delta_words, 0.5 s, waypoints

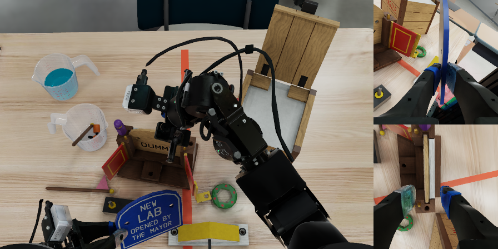R -43 677 319, -37 91 20, 18 -14 97, 28. L -107 686 123, 90 17 40, 43 -39 -81, 5. Camera 865, 0 90 43, 100 0 0

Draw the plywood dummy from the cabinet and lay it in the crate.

R left 14 down 15 away 2 tipnear 6 tipright 2 open 1 L left 1 tipaway 0 close 5
